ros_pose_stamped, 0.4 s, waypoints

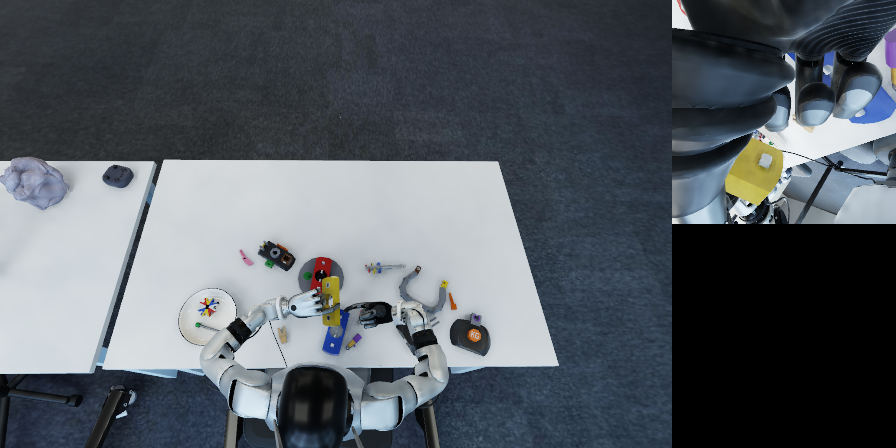R 228 -84 148, -12 80 59, 32 59 -74, 65, tips -35 56 135, -32 138 130, -32 75 77, -47 78 73, -57 81 60. L 254 -4 152, 24 -73 -64, -11 -67 73, 53, tips 10 65 135, 8 132 131, 14 81 76, 29 84 75, 42 84 66. Camera -6 -28 1121, 48 2 -88, 8 -100 2
right_pose: {position: {x: 0.2281, y: -0.0845, z: 0.1479}, orientation: {x: -0.436, y: -0.128, z: -0.119, w: 0.883}}
right_gripper: {position: 0.0650}
right_thumb: {thumb_x: -0.0346, thumb_y: 0.0564, thumb_z: 0.1347}
right_index: {index_x: -0.0323, index_y: 0.1381, index_z: 0.1297}
right_middle: {middle_x: -0.0325, middle_y: 0.0754, middle_z: 0.0774}
right_ring: {ring_x: -0.0471, ring_y: 0.0778, ring_z: 0.0729}
right_little: {little_x: -0.0570, little_y: 0.0807, little_z: 0.0599}
left_pose: {position: {x: 0.2545, y: -0.0040, z: 0.1524}, orientation: {x: 0.904, y: 0.002, z: 0.133, w: 0.405}}
left_gripper: {position: 0.0531}
left_thumb: {thumb_x: 0.0096, thumb_y: 0.0647, thumb_z: 0.1350}
left_index: {index_x: 0.0078, index_y: 0.1320, index_z: 0.1314}
left_middle: {middle_x: 0.0139, middle_y: 0.0813, middle_z: 0.0763}
left_ring: {ring_x: 0.0291, ring_y: 0.0838, ring_z: 0.0747}
left_little: {little_x: 0.0424, little_y: 0.0844, little_z: 0.0662}

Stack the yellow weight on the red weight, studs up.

right_pose: {position: {x: 0.2215, y: -0.0705, z: 0.1525}, orientation: {x: -0.432, y: -0.121, z: -0.104, w: 0.888}}
right_gripper: {position: 0.0688}
right_thumb: {thumb_x: -0.0349, thumb_y: 0.0573, thumb_z: 0.1346}
right_index: {index_x: -0.0323, index_y: 0.1380, index_z: 0.1297}
left_pose: {position: {x: 0.2037, y: -0.0356, z: 0.1658}, orientation: {x: 0.882, y: -0.116, z: 0.113, w: 0.442}}
left_gripper: {position: 0.0080}
left_thumb: {thumb_x: 0.0096, thumb_y: 0.0646, thumb_z: 0.1350}
